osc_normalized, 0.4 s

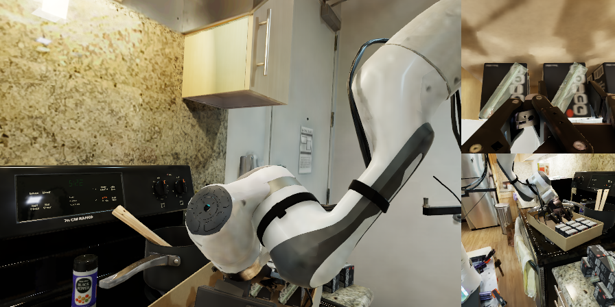R 545 -51 44, 7 -79 -61, 100 8 1, 48. Camera 330 532 325, 46 -89 0, -89 -46 5

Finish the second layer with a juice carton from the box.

[0.036, 0.136, 0.281, 0.053, -0.033, -0.018, 0.17]
